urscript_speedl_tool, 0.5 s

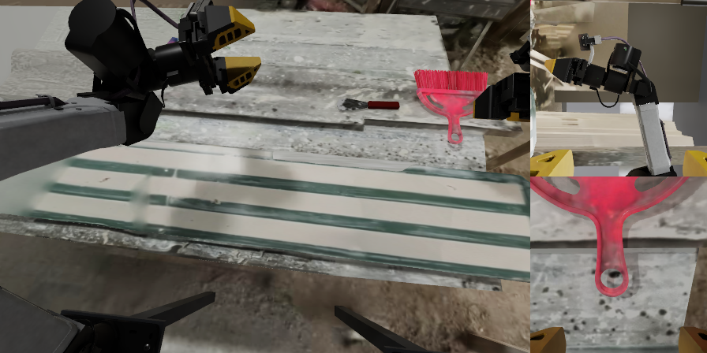R 430 394 280, 3 96 29, 99 1 -13, 52. L -34 251 309, 98 -7 18, -8 -100 3, 49. Camera 513, -4 93 37, 100 5 0

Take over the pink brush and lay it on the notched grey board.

speedl(in_tool([0.000, 0.004, 0.001, 0.00, 0.00, 0.00]), a=5) # right
rq_move(114) # right
speedl(in_tool([0.000, 0.000, 0.000, 0.00, 0.00, 0.00]), a=5) # left
rq_move(121) # left
